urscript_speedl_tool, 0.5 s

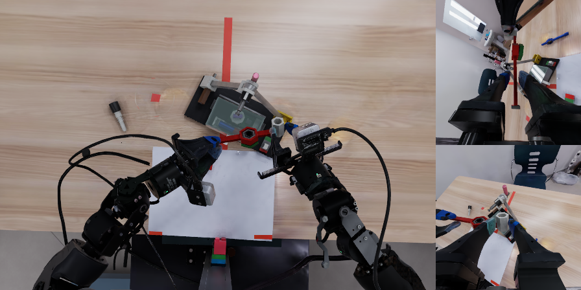R 121 954 99, -39 53 75, 92 17 35, 24. L 0 968 70, 80 30 53, 12 78 -61, 16. Camera 1209, 0 100 7, 100 0 0

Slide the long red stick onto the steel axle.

speedl(in_tool([0.000, 0.000, 0.000, 0.00, 0.00, 0.00]), a=5) # right
rq_move(255) # right
speedl(in_tool([0.000, 0.002, 0.026, 0.00, 0.00, 0.01]), a=5) # left
rq_move(211) # left
